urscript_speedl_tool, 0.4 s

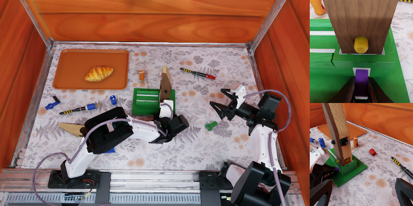R 272 745 432, -72 25 65, 67 0 74, 77. L 68 921 460, 2 50 87, 100 1 -3, 14. Camera 957, 2 88 48, 100 -3 0

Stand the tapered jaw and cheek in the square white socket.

speedl(in_tool([0.000, 0.000, 0.000, 0.00, 0.00, 0.00]), a=5) # right
rq_move(37) # right
speedl(in_tool([-0.023, 0.001, -0.012, 0.01, -0.04, 0.07]), a=5) # left
rq_move(141) # left
